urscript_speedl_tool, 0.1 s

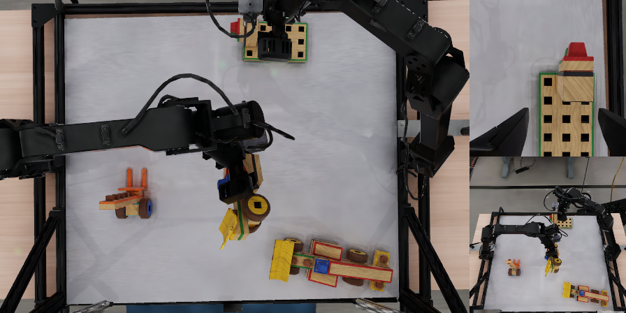R 58 698 274, -28 96 3, 2 -2 100, 52. L 33 685 -29, 52 74 -43, -10 55 83, 63. Camera 858, 0 100 0, 100 0 0

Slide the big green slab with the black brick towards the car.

speedl(in_tool([-0.001, 0.046, 0.080, 0.03, -0.07, 0.03]), a=5) # right
rq_move(92) # right
speedl(in_tool([-0.022, -0.005, 0.000, 0.01, 0.12, -1.13]), a=5) # left
rq_move(184) # left
